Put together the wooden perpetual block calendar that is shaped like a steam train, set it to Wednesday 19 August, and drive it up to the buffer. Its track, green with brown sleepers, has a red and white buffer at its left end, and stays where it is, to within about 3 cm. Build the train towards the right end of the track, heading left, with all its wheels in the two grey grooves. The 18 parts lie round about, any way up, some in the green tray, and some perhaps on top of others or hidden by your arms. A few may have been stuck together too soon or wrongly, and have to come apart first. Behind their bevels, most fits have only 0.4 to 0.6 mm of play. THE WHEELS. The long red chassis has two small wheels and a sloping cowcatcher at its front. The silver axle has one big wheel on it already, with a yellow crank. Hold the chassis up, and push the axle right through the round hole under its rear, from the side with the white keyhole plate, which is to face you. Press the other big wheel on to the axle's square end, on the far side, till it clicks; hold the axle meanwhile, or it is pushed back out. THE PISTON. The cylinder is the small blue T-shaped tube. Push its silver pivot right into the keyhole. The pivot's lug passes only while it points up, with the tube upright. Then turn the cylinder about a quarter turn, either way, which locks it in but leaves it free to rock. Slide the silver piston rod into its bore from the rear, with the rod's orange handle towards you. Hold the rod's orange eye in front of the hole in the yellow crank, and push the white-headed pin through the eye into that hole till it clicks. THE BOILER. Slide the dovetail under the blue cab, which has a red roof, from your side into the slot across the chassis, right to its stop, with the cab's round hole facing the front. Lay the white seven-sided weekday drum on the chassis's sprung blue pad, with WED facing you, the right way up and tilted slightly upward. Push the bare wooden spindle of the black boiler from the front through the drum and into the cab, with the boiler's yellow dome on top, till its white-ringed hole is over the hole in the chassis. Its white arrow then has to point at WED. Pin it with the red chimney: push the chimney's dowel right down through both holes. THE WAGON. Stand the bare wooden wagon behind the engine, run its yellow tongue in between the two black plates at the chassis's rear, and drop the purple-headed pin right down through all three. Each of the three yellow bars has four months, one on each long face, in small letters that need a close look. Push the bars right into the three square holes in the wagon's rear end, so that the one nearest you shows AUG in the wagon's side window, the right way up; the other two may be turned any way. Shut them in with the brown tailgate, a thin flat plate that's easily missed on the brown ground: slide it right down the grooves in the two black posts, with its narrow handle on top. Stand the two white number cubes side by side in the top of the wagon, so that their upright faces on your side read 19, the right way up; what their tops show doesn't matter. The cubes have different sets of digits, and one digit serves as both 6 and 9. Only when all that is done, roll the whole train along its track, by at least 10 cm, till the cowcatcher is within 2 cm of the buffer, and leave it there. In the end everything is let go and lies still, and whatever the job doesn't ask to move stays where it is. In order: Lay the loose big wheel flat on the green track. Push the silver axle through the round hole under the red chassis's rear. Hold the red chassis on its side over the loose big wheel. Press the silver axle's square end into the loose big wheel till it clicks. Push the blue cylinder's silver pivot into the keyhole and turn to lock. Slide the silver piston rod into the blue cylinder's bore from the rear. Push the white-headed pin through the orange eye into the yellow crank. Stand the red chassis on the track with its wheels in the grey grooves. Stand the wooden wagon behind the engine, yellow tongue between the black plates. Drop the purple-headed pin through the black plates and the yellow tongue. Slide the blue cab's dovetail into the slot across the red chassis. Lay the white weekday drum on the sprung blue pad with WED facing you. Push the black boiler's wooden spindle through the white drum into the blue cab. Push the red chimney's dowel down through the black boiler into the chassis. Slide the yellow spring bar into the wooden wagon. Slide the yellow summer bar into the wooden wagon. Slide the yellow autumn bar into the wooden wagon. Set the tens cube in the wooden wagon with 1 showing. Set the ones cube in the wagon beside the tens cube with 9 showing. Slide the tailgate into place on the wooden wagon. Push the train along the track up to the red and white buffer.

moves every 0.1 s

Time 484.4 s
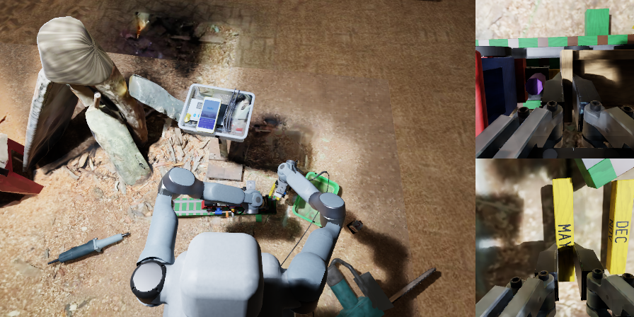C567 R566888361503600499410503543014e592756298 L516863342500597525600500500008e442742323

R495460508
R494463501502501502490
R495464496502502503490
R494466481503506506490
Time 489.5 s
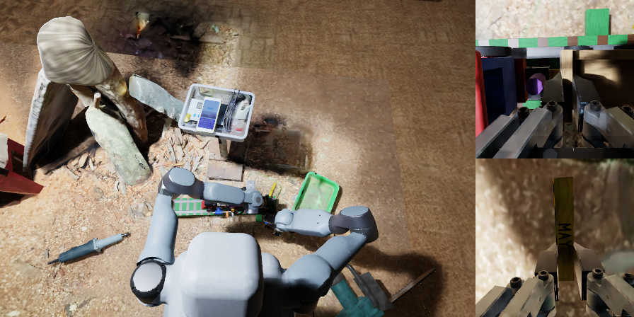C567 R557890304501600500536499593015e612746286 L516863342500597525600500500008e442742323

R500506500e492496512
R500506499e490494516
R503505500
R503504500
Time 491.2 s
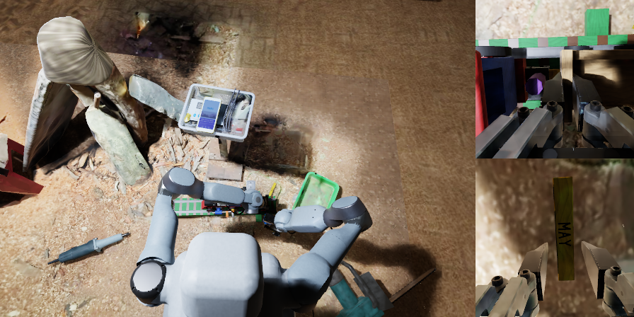C567 R556892304500600501537499593033e606743294 L516863342500597525600500500008e442742323

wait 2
R502495499502499506500
R502490499504499512500
R507492496505501515500
R504495496506500516500
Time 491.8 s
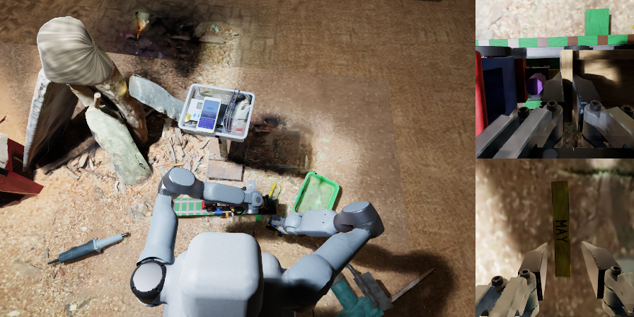C567 R556889305482598508536498593033e614738287 L516863342500597525600500500008e442742323

R507498495506500516500
R508499494505500516500
R510500495505501516500
R509500497506501516500
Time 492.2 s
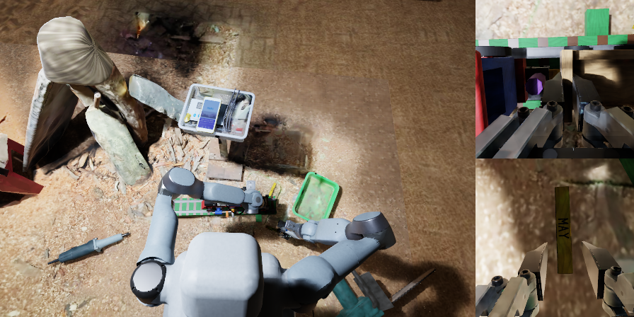C567 R557888304458589518536499593033e620738278 L516863342500597525600500500008e442742323

R510500496506500515500
R509500497506500515500
R509500498506500516500
R510501498506500516500
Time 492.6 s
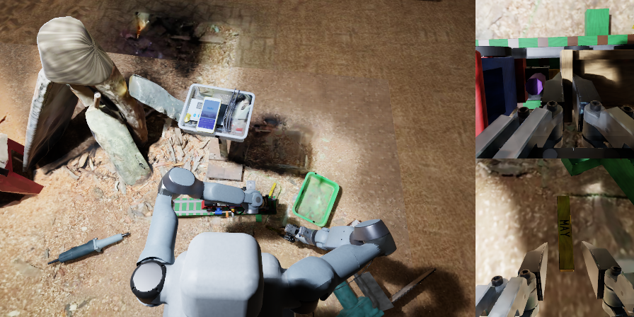C567 R558886303437574525536499593033e621742273 L516863342500597525600500500008e442742323

R508504498503500508500
R505505499e501506492
R499501502e502502494
R500500502
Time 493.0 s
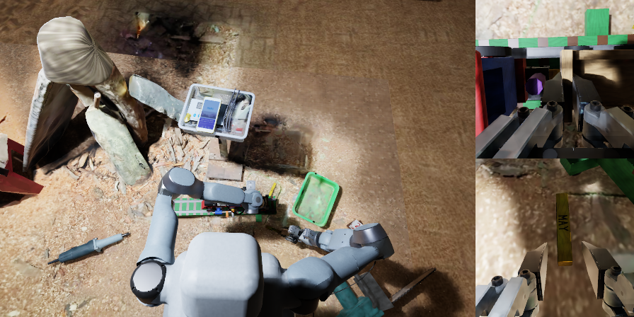C567 R560887302434571527536498593033e621745271 L516863342500597525600500500008e442742323

hold
hold
R495505502500501498500
R492509504500501496500
R487508503501501496500
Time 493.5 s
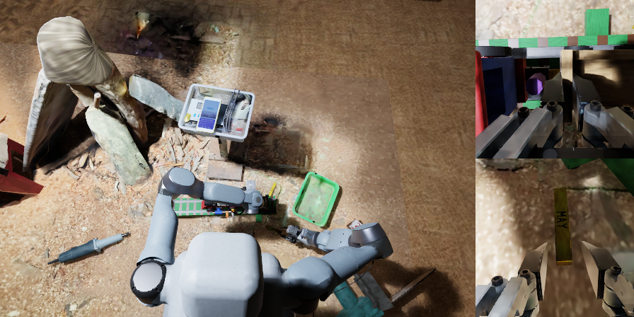C567 R559890303438573528537497593033e620746271 L516863342500597525600500500008e442742323

R488505504
R490504503500500498500
R494503502e501503495
R494502502e501505494
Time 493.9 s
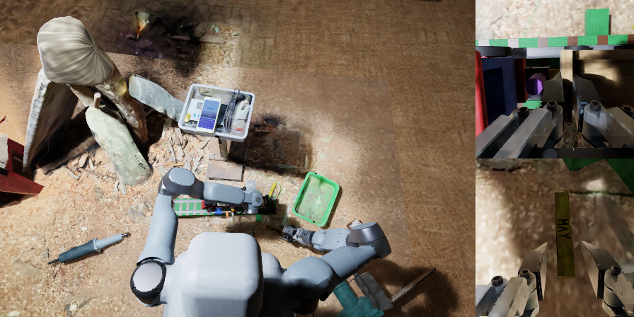C567 R556891304440575528537495593033e619747272 L516863342500597525600500500008e442742323

R495504503
R495507502
R495505502
R498503501
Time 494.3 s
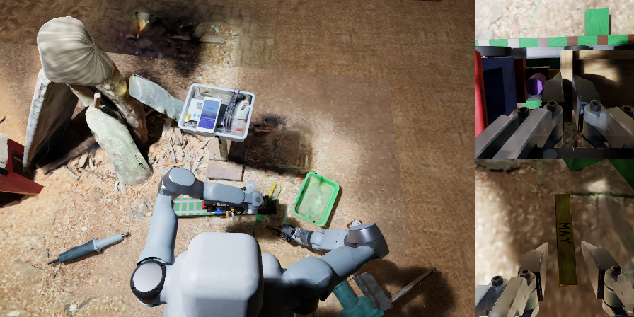C567 R554893305440575528537495593033e619749271 L516863342500597525600500500008e442742323

hold
R499501501500500500467
R498500501500500500467
R499500501500500500478
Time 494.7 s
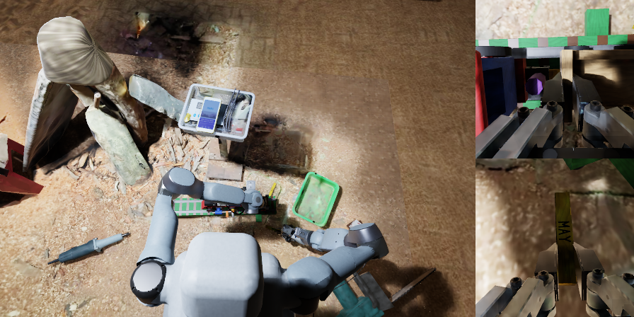C567 R554893305440575528537495593015e619749271 L516863342500597525600500500008e442742323

R499500501500500500487
R499500501500500500487
R499500500500500500487
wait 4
R499487499
R499474498
R499466490500497501490
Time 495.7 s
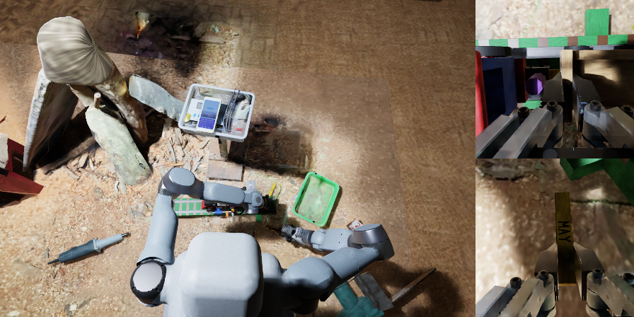C567 R554887304440575527536495593015e622744269 L516863342500597525600500500008e442742323

R497467480500495502490
R499463487499490503490
R501458498498486503490
R504465524500487502490e507481495
